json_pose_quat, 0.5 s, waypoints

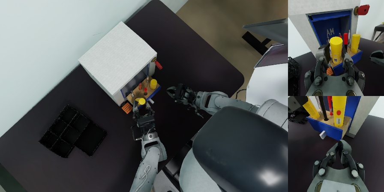R 357 -141 106, 84 41 -34, 44 -90 1, 0. L 407 -2 190, 86 -49 13, -48 -87 -13, 32. Camera 253 126 1334, 14 -13 -98, -70 -71 0
{"right": {"position": [0.357, -0.141, 0.106], "rotation": [0.128, -0.797, -0.188, -0.560], "gripper": 0.000}, "left": {"position": [0.407, -0.002, 0.190], "rotation": [0.146, 0.623, -0.212, 0.738], "gripper": 0.032}}

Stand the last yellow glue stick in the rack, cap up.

{"right": {"position": [0.359, -0.141, 0.108], "rotation": [0.128, -0.796, -0.186, -0.561]}, "left": {"position": [0.425, -0.002, 0.191], "rotation": [0.173, 0.713, -0.189, 0.653], "gripper": 0.027}}
